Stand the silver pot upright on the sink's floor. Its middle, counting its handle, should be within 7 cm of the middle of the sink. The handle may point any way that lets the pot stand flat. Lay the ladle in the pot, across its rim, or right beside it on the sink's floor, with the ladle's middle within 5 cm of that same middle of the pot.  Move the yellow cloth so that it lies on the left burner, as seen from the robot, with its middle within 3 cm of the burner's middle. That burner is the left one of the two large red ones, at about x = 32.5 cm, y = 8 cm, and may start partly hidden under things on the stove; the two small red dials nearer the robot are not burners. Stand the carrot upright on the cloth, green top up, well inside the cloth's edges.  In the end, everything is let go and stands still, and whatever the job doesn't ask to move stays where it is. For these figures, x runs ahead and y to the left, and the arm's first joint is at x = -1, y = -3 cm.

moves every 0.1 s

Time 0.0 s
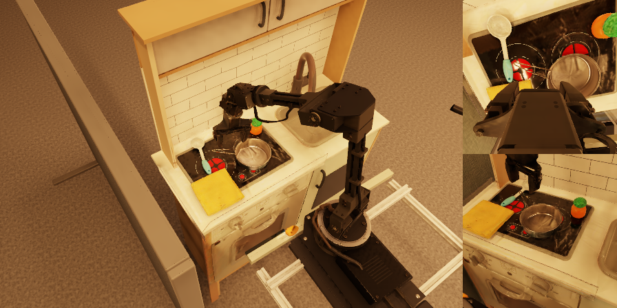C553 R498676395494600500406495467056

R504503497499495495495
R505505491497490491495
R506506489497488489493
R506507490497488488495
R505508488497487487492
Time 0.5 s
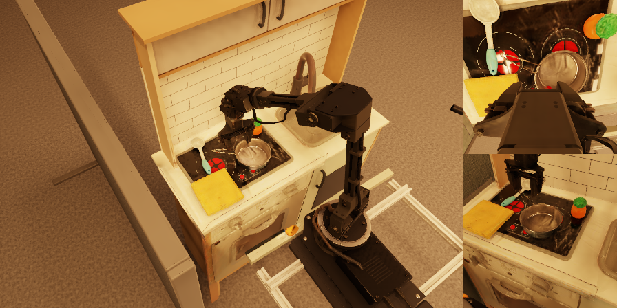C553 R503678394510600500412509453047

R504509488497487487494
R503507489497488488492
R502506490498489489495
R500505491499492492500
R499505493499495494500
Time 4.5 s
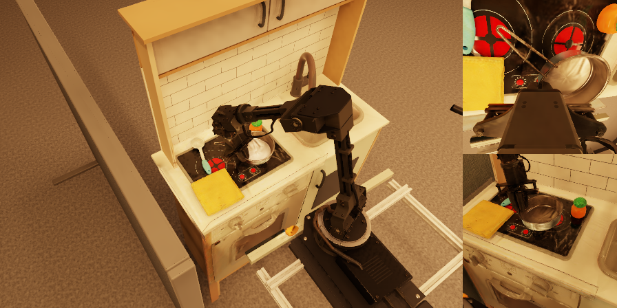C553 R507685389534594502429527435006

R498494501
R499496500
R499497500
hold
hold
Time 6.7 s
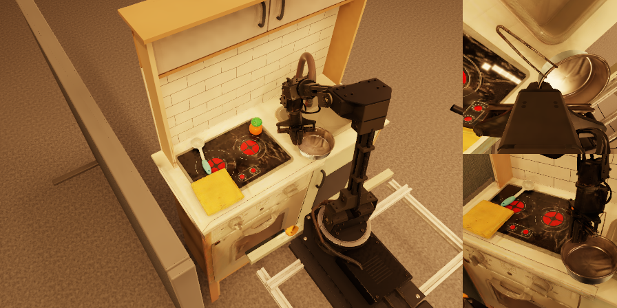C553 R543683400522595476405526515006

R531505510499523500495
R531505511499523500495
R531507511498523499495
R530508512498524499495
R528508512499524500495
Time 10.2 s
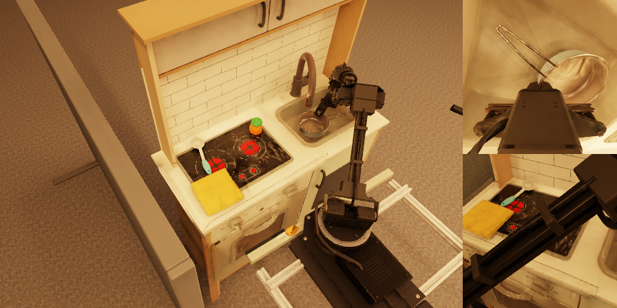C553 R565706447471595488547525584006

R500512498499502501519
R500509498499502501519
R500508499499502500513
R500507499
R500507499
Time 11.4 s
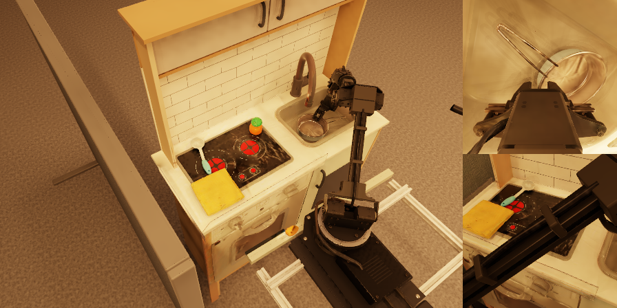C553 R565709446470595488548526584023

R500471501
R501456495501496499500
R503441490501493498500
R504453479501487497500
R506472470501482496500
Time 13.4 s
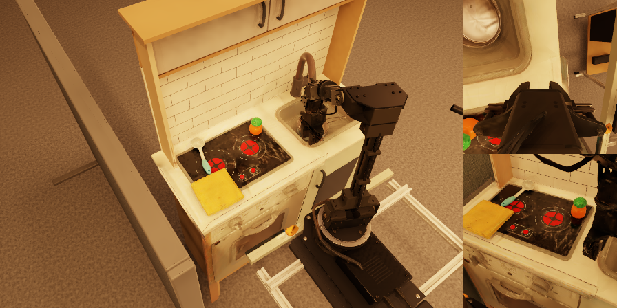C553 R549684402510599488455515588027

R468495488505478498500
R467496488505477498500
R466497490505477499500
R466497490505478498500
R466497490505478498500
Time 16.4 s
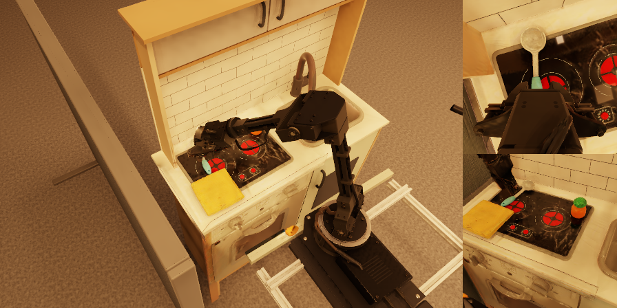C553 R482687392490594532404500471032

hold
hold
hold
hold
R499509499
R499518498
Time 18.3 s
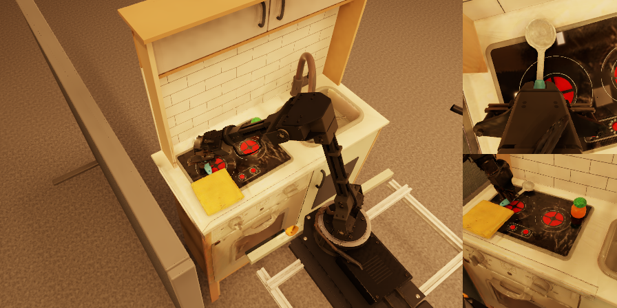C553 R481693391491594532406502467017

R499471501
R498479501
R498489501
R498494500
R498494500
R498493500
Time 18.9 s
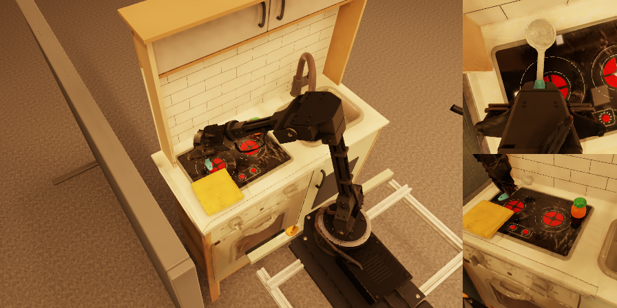C553 R482689391491594533406502467017

R498494500
R499495501
R499497500
hold
hold
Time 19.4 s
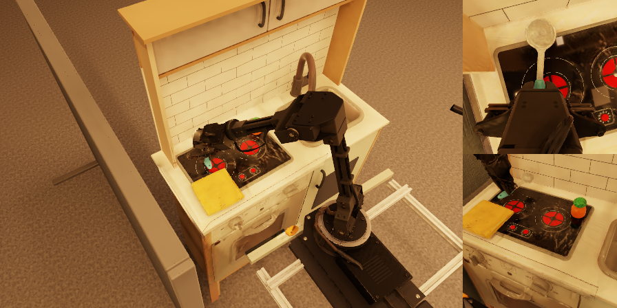C553 R482688391490594533406502467017

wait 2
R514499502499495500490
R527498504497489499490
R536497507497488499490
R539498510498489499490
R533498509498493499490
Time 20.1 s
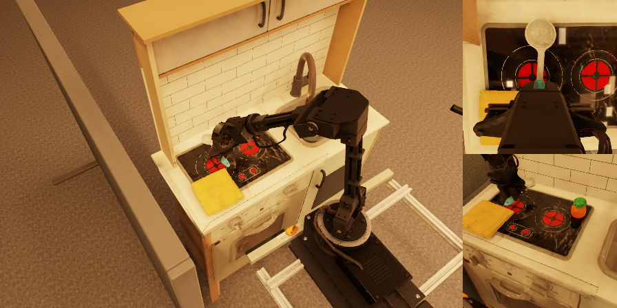C553 R493686391487596526417503445017

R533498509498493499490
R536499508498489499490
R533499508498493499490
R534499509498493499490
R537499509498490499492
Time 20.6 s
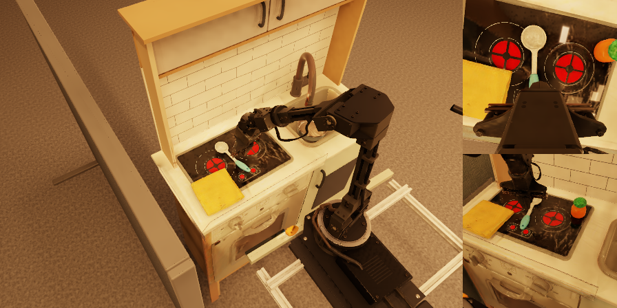C553 R508684394484597519432503427000

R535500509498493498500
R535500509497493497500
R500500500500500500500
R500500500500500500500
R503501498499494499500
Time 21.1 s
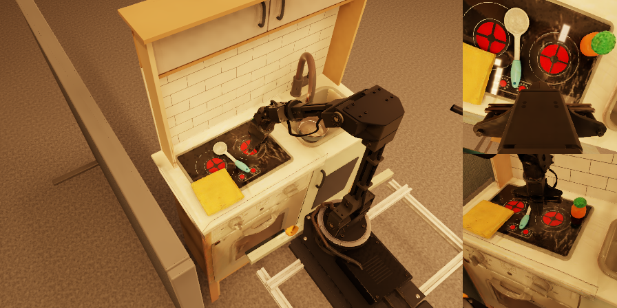C553 R515684396484598515439503421000

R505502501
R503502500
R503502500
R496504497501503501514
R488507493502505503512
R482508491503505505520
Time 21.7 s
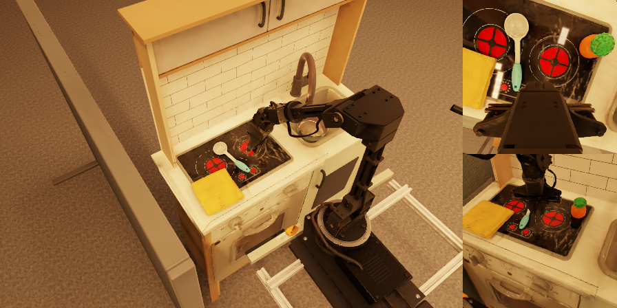C553 R513684396481596519436503423014

R481510488503504505513
R481514488503504504518
R481518488503504503512
R490527491501502501507
R497532493
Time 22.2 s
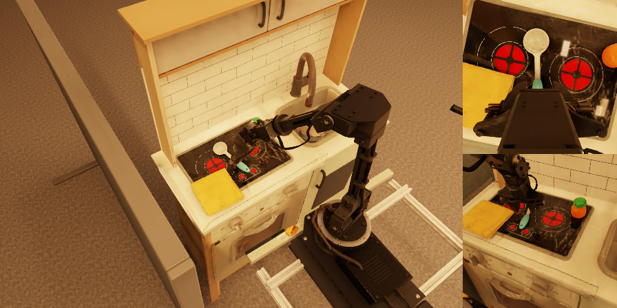C553 R504690392475593526431501428035

R502527496
R503519497
R502512497499499499465
R502507497499499499464
R502505498499500499479
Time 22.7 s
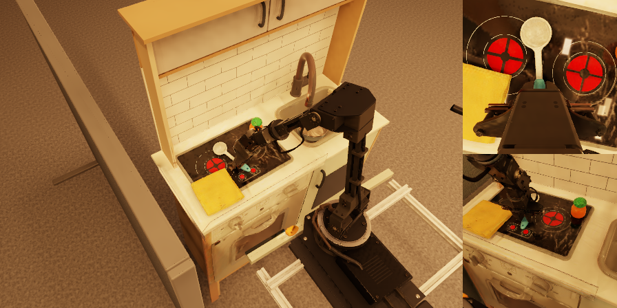C553 R504695392475594525431501428017

R502505498499500499484
R502505498500500499484
R502505498500500499484
R502493498
R501482498
R500475500
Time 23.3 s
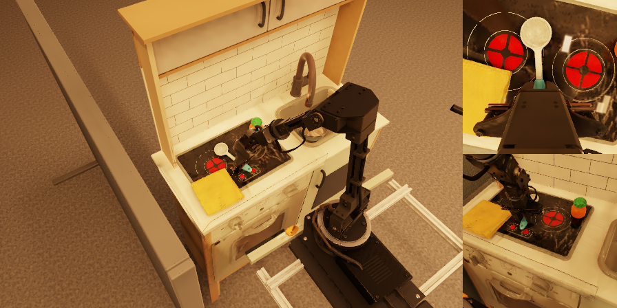C553 R505693391477594523431501427017

R499473501
R498481502
R498490502
R498495501
R498495502
R498495502
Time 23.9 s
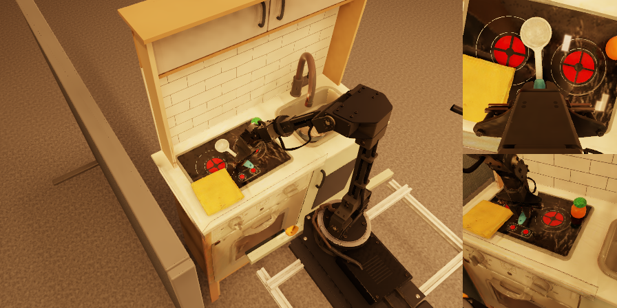C553 R506689390477595523431501427017

R498495502
R498496502
R499497500
hold
hold
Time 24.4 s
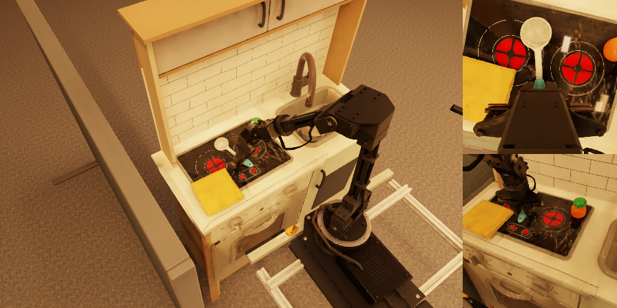C553 R505688391477594524431501428017

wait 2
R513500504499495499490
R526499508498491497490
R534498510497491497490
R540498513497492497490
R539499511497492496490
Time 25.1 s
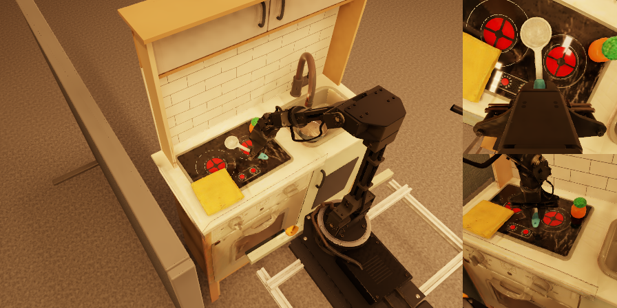C553 R516686395477596517448503414017

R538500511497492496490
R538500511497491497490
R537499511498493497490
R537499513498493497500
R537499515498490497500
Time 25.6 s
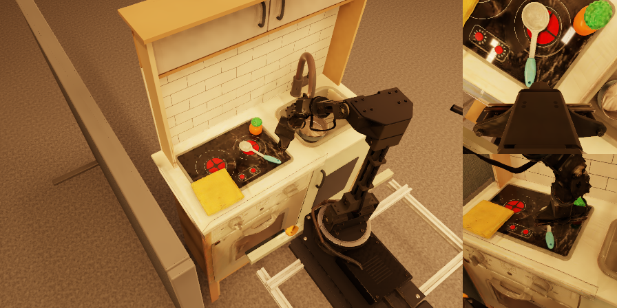C553 R533685399481598508466501406000

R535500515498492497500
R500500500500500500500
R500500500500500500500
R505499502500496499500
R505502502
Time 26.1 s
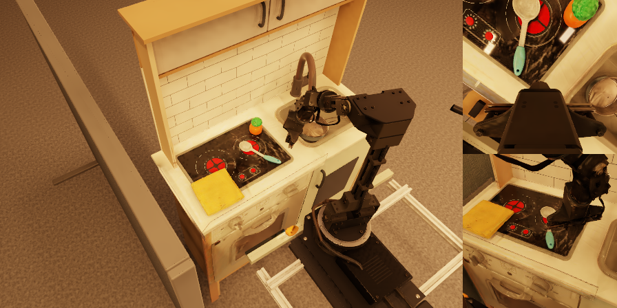C553 R537684402482598507471502404000

R503503500
R502503499
R502502500
R493504499499503500514
R483504499500505501509
R473505498500507501514
R468507497500507501509
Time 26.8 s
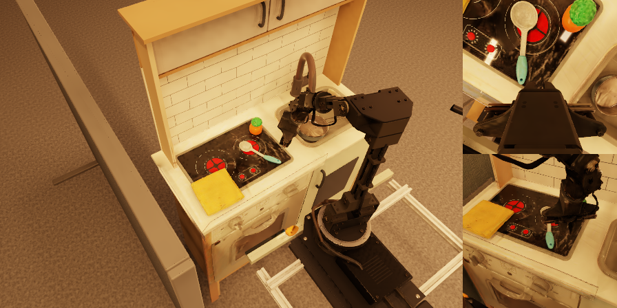C553 R532685401482598508461500408015

R477506498500502500505
R481508498500502500510
R481509499500504500510
R481509498500503500506
R483508498
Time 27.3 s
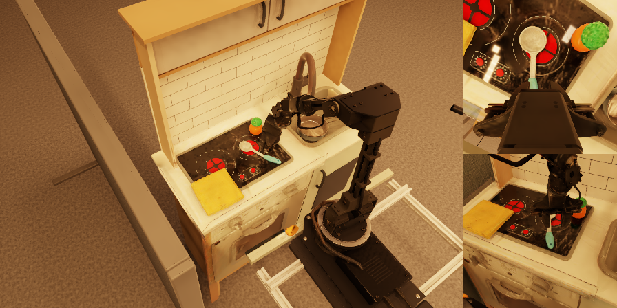C553 R523687400482598508456500410027

R488506498500501500500
R492507499
R493508500
R494509499
R494509499
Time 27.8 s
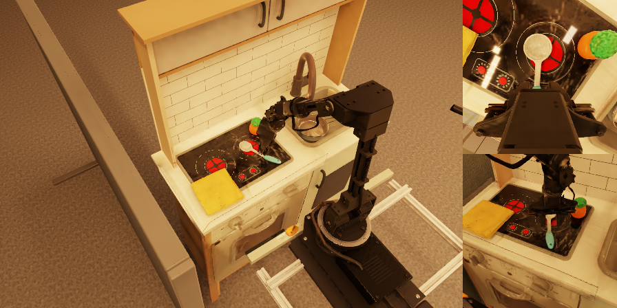C553 R520690400483598509456500410027

R494509499
R494508499
R496505500
R497503500
R498503500
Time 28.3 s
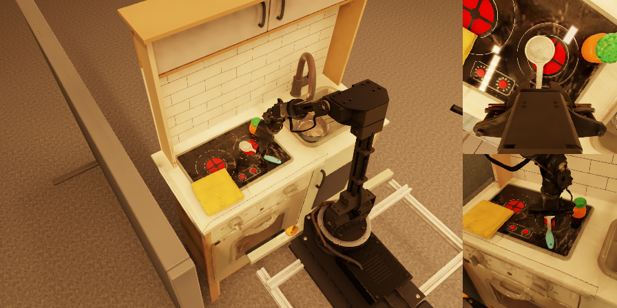C553 R519692400483598509456500410027

R498503500
R498502500
R498503500
R498502500
R499501500
hold
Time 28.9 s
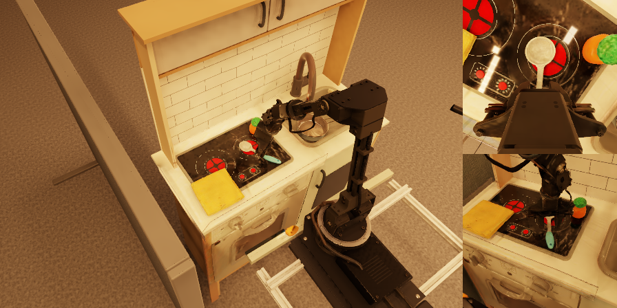C553 R519692400483598509456501410027

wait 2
R499504500
R497507499
R497508498500501500500
R497507498
R499505498
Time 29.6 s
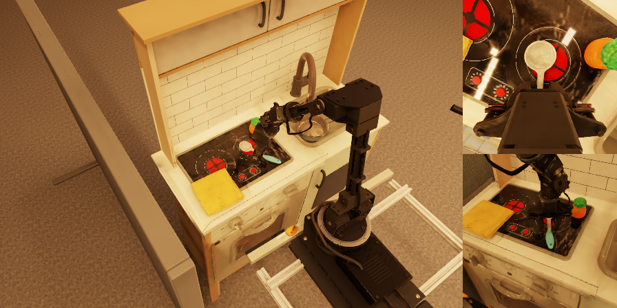C553 R518694400483598511456502410027

R500506498
R500507499
R501506498
R500503499500499500494
R501503499500500500494
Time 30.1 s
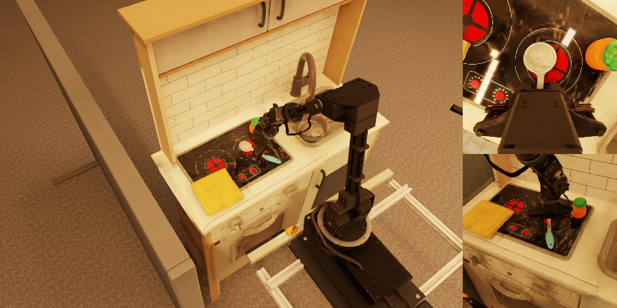C553 R517696401482598511454502411024

R501503498500500500489
R502503499499500500489
R502503498499499500490
R502502498499499499492
R502501499499500499494
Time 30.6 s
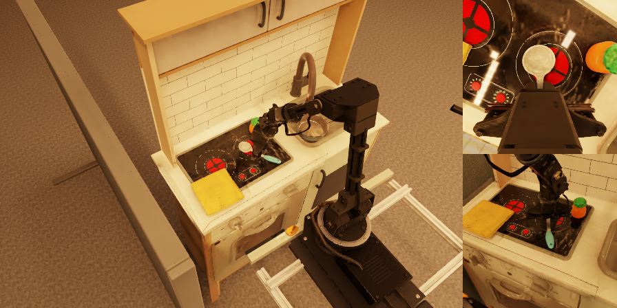C553 R516696401481597512454502411012

R501502499499500500494
R501502498499500500495
R501501498499500499504
hold
hold
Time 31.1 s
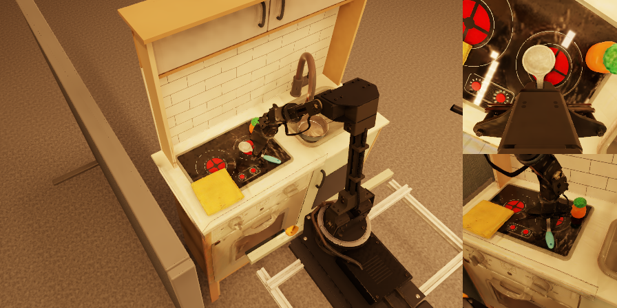C553 R516696401481597512454502411012

hold
hold
R500500500500500500514
R501501500500500500508
hold
hold
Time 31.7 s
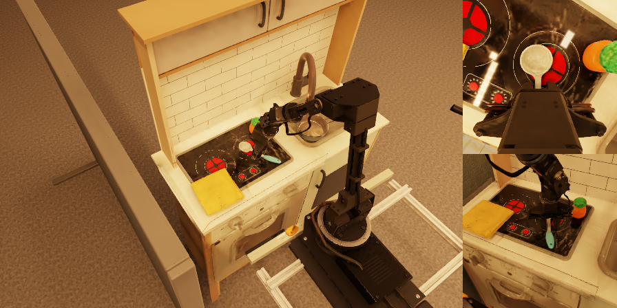C553 R517696401481597513453502412020

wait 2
R503501500
R506501499
R506501500
R504503499
R503504497
R502504497
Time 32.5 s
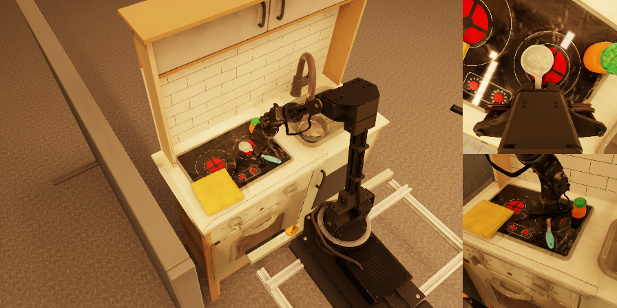C553 R516696401480597513455503411020

R502503498
R503503498
R503503498
R502503498
R503503498
R503503498
R503503498
R502503497
R502503497
R502503498
R502503498
R503503497
R502503498
R503500498
R503496498
R503499497
R502501498
R501501498500500500494
R502500498500500500494
R502500498500500500490
R502500499500500500491
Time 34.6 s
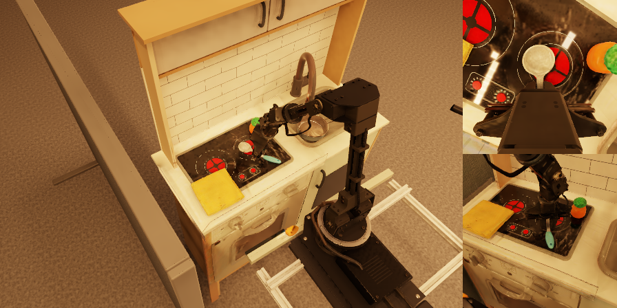C553 R516696401480597512455502411012

R503500499500500500493
R503501499500500500495
R503500499500500499495
R503500500500500499504
R503500499
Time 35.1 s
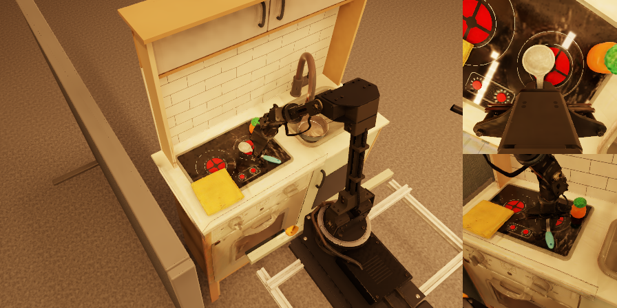C553 R516696401480597512455502411012

R503500499
hold
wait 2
R501499500500500500514
R501498501500500500507
R502497500
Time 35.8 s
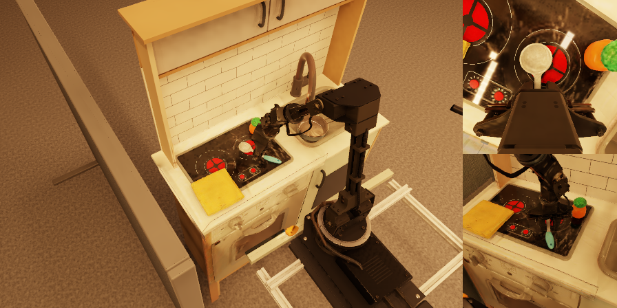C553 R517695401480597513455503411020

R501497498
R501499499
R500502499
R499501500500500501494
R499500500500500501494
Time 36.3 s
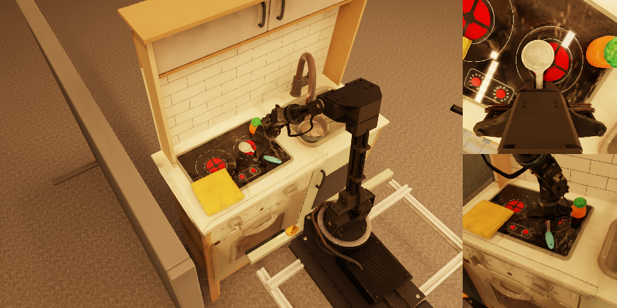C553 R517696400480597512454502411015

R499500501500499500491
R499500501500499500492
R499500501500499500493
R500500502501499500495
R499500502501499500495
R499500501500499500504
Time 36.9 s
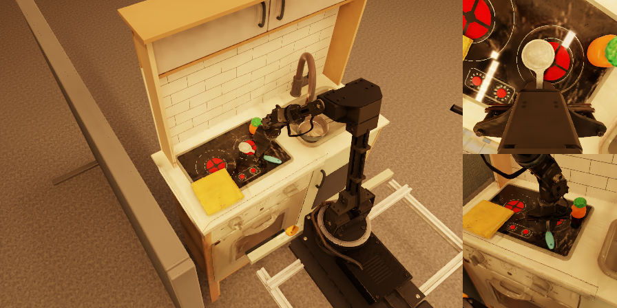C553 R518696400480597512454502411011

hold
hold
hold
R499490501
R500480500
R499474501
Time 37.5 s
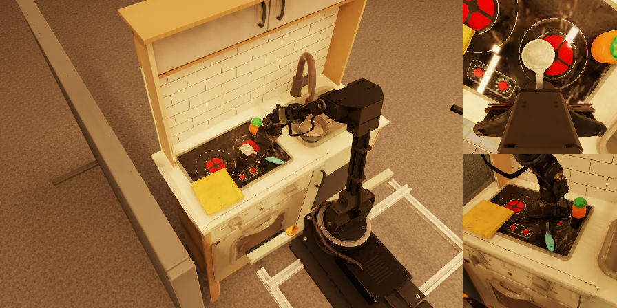C553 R519695398483598508458500409011

R496471504502501502500
R495477505504502503500
R495485505504502502500
R495489505503501502500
R495490504503501502500
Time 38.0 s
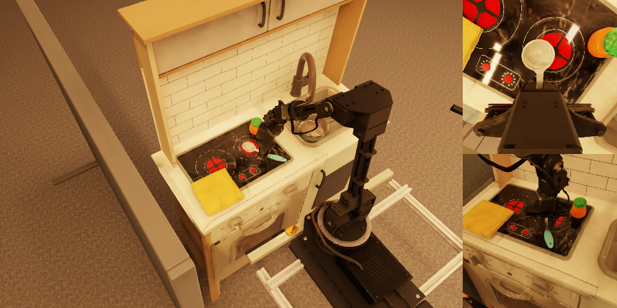C553 R520691397484598507457500410011

R494489504503501503500
R494490504503501503500
R496493504
R497496502
R498497501
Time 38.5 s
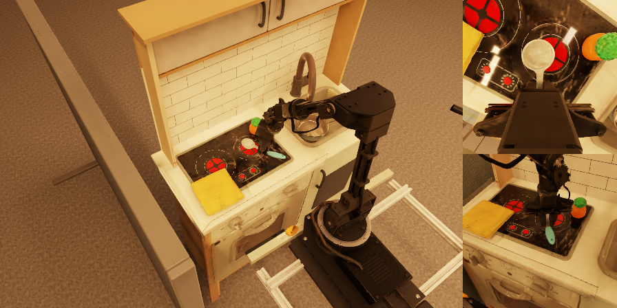C553 R519689398483598510457501410011

R499498500
hold
hold
hold
R513500504499496499500
R527501508499492499500
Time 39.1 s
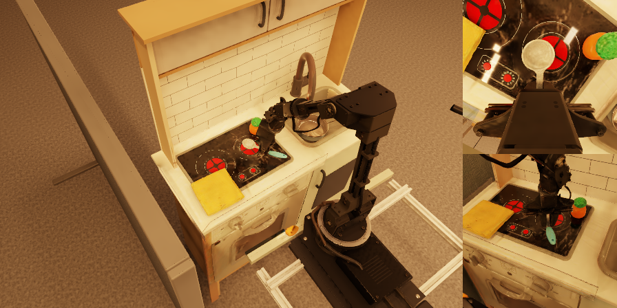C553 R520689398483598508459501409011

R535501512500491499500
R538501513500493498500
R533500511500494499500
R533501511499493499500
R535502512499491499500
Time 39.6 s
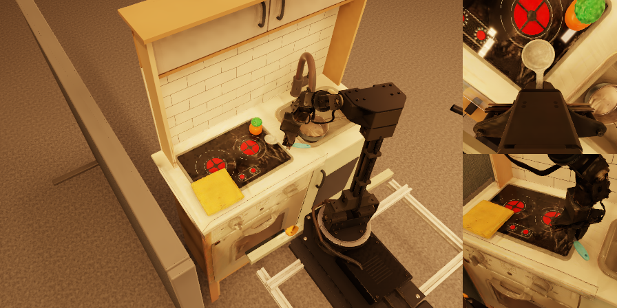C553 R538688405484598506478502403011

R532503511499493499500
R533505511499493498500
R535506513499490498500
R532507512498492498500
R531508514498492498500
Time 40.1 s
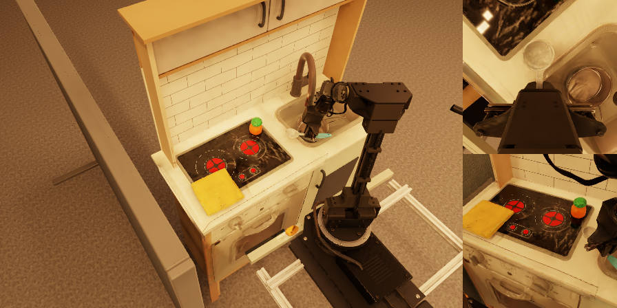C553 R551688411485599504490503401011

R531508517499490498500
R528508516499491498500
R525510519498491498500
R523511524498489498500
R520512522498490498500
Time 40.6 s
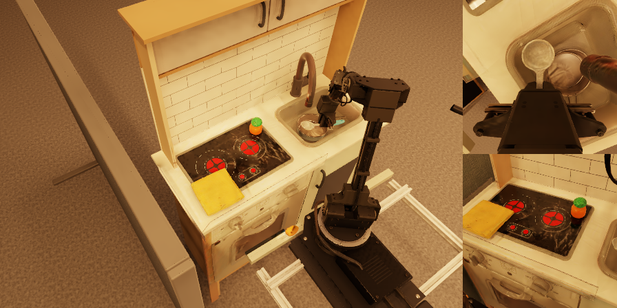C553 R564689423488599502511503401011

R513514525498489498500
R507515530499487498500
R504515527499489499500
R498519520498490499500
R495523516498491499500
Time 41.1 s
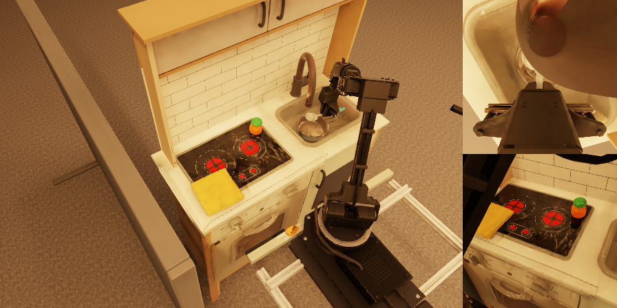C553 R568694437491600501525503403011

R494523513498493499500
R496517506498495499500
R497516501498496500500
R497516499499497500500
R499517498
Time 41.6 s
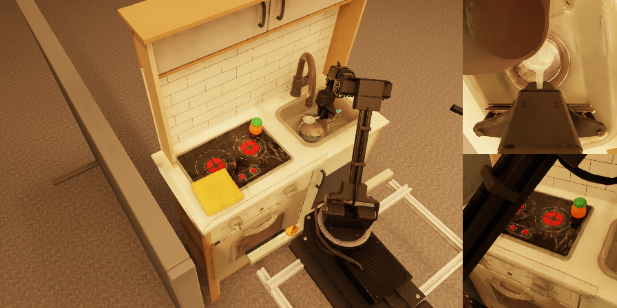C553 R567700440491600498529501404011

R499515499
R499514499
R499513499
R499512499
R499513499
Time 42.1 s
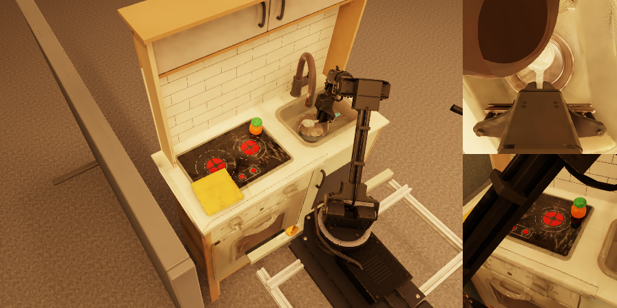C553 R567703440492600498529500404011

R499513499
R498510499499498500514
R498508499499498500511
R499508498499498500506
R499505499
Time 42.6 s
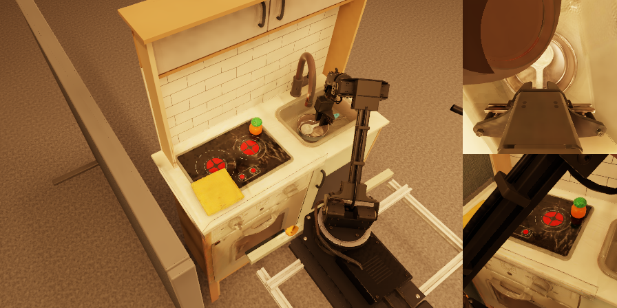C553 R567705439492600497529500404021

R498505499
R499505500
R499505499
R499503500
hold
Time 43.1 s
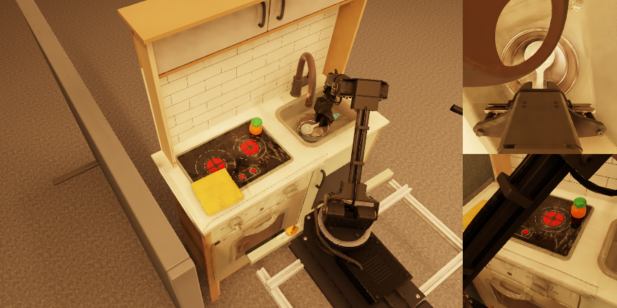C553 R567706439492600497530499405021

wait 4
R500487500
R500472500
R505465486
R512459472
R508469464
R501482463
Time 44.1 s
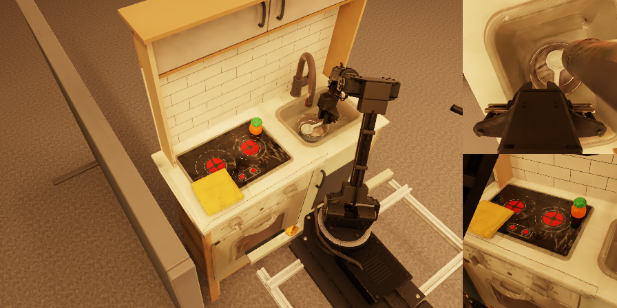C553 R566694431491600496533499406021

R499487463
R491488468501500499500
R483490471
R478492471501499499500
R472493474501498499510
